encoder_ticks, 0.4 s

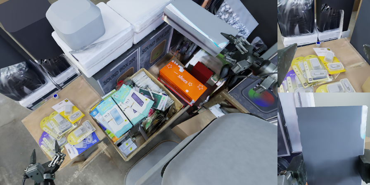R joints -159 70 110 133 -11 31 17, 287 -459 532, 99 11 -1, 1 -1 100, 57. L joints 98 -61 -70 -133 -40 33 24, 416 336 349, 92 -25 -30, -25 -97 4, 88. Camera 132 72 1051, 31 -24 -92, -61 -79 0
240,2840,3305,3559,1923,2404,2243,57,3159,1352,1255,530,1592,2421,2315,88

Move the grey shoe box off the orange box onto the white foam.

316,2677,3313,3562,1961,2239,2149,17,3159,1352,1255,530,1592,2421,2315,88
